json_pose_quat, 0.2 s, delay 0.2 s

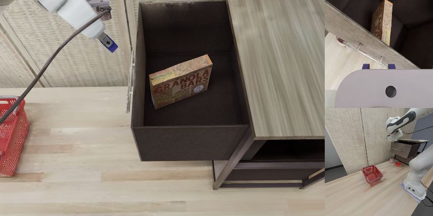R 409 -119 462, -16 -57 -81, -78 -43 45, 35. Camera 1 -250 868, 51 2 -86, 1 -100 -2
{"arm": {"position": [0.409, -0.119, 0.462], "rotation": [0.302, 0.842, -0.442, 0.065], "gripper": 0.035}}

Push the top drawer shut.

{"arm": {"position": [0.402, -0.139, 0.408], "rotation": [0.357, 0.834, -0.414, 0.081], "gripper": 0.034}}
